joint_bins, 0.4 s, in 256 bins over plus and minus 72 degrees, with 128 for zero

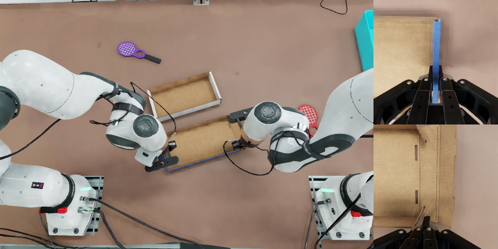R joints 24 10 33 -155 -19 164 58, 185 -169 36, -1 2 -100, 28 -96 -2, 0. L joints -4 19 -51 -154 47 160 63, 161 168 23, 0 0 -100, -30 95 0, 10. Camera -65 22 1036, 33 4 -94, 1 -100 -4

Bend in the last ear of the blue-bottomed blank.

130 130 127 132 127 126 129 0 128 128 128 128 128 128 128 0
